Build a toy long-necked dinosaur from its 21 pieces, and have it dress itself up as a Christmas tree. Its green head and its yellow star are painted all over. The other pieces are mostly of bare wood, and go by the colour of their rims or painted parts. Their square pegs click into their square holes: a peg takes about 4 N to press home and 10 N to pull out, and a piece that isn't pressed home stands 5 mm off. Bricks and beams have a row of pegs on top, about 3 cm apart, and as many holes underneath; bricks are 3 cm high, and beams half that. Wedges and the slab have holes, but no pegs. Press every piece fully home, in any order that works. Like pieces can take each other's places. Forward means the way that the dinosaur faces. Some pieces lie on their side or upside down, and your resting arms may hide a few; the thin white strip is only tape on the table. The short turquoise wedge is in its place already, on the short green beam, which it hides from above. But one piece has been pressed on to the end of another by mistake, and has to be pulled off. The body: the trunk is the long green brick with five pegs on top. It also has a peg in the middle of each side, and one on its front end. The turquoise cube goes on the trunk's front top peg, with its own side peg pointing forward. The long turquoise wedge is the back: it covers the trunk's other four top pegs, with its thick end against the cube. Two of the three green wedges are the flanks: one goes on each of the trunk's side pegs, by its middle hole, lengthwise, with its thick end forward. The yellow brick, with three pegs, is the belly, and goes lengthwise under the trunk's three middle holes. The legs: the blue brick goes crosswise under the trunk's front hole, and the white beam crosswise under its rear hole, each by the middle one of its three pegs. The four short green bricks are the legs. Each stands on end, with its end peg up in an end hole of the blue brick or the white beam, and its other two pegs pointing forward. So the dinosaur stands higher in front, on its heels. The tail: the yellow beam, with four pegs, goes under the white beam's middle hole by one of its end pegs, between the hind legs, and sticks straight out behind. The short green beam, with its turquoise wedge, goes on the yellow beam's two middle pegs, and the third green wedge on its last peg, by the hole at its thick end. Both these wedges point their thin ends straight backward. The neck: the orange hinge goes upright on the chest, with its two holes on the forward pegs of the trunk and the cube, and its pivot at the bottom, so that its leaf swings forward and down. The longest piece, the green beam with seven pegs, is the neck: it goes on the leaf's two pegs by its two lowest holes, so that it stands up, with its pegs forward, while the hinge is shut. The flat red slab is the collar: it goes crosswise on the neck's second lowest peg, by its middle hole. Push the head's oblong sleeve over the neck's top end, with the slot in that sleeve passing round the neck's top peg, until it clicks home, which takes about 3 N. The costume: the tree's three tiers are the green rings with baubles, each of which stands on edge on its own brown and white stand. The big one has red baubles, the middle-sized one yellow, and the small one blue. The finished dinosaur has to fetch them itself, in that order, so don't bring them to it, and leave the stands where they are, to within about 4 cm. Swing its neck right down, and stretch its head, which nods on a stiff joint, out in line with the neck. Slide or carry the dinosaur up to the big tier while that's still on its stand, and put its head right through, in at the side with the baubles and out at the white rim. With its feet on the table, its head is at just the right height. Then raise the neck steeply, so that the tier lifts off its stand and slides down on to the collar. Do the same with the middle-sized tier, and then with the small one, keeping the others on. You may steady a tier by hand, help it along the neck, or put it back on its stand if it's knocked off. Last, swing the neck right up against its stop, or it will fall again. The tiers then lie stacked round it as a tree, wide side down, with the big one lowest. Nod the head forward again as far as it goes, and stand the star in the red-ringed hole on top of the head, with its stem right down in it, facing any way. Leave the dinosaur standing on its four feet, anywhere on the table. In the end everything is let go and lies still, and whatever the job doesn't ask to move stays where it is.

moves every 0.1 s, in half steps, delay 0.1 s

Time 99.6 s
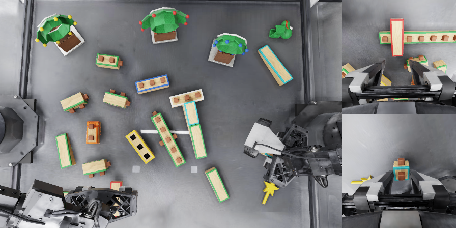C585 R572672240503600500543498590031 L465660215498600502400498500051

R434446506499514504490
R423456513499518504490
R431468511500514502490
R428476516500516502490
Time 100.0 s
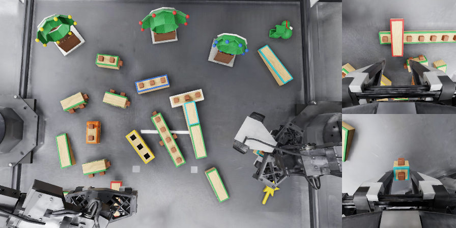C585 R562664242503600500550499587031 L465660215498600502400498500051

R420480519498518502490
R416482527498520502490
R412484527501520504490 L506496511510498498500
R412486527501518504490 L515492521518494496500
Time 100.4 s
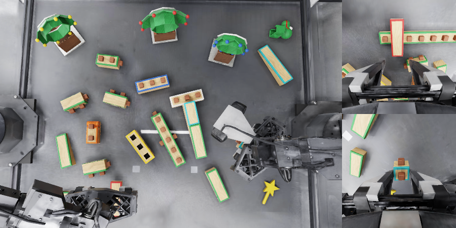C585 R547662246503600500560498580031 L465660216499600504400499500051

R412486527501518504490 L518490527523492495500
R412484527499520504490 L521492530525490494500
R411480525499520504490 L521494530526490496500
R411478525501520504490 L521494530526492496500
